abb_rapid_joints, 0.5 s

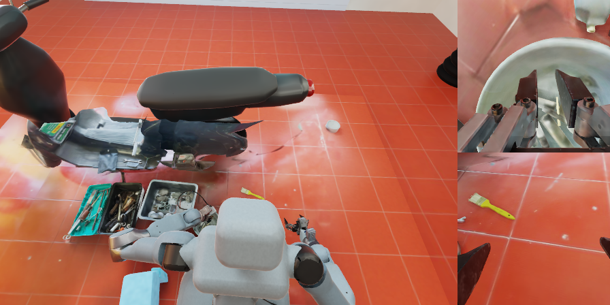R joints -120 49 42 113 33 -2 -8, 303 -334 233, 78 22 -58, 27 -96 0, 101. L joints 58 -32 27 -108 -34 37 -4, 305 177 113, 32 -27 -91, -77 -63 -9, 18. Camera -81 41 1512, 54 4 -84, 7 -100 1
T_ROB_R: MoveAbsJ [-119.9,49.4,42.5,113.2,32.5,-2.4,-7.5], vmax, fine, tool0;
T_ROB_R: g_MoveTo 101.4;
T_ROB_L: MoveAbsJ [58.4,-32.1,26.5,-107.8,-33.8,37.4,-3.5], vmax, fine, tool0;
T_ROB_L: g_MoveTo 18.1;

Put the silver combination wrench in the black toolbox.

T_ROB_L: MoveAbsJ [37.6,-34.4,37.2,-105.5,-36.7,42.6,6.8], vmax, fine, tool0;
T_ROB_L: g_MoveTo 29.7;
